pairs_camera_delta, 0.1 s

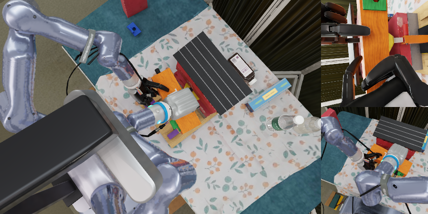R 62 -25 866, -21 -22 95, 86 -50 7, 93, tips -35 39 129, -36 147 138, -33 84 80, -50 84 71, -68 90 65. L 17 -53 891, 94 -18 29, -24 22 94, 49, tips 47 57 130, 50 126 138, 39 83 80, 54 85 69, 70 91 59. Camera 1108, 0 -16 -99

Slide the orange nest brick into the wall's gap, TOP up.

R: position x=+5 y=+5 z=-22 rotation rx=+0.0 ry=+0.0 rz=+0.2 grip=+6 thumb thumb_x=+0 thumb_y=+0 thumb_z=+0 middle middle_x=+0 middle_y=+0 middle_z=+0 ring ring_x=+0 ring_y=+0 ring_z=+0 | L: position x=-21 y=-30 z=+17 rotation rx=+0.3 ry=-2.0 rz=+0.4 grip=-49 thumb thumb_x=+0 thumb_y=+0 thumb_z=+0
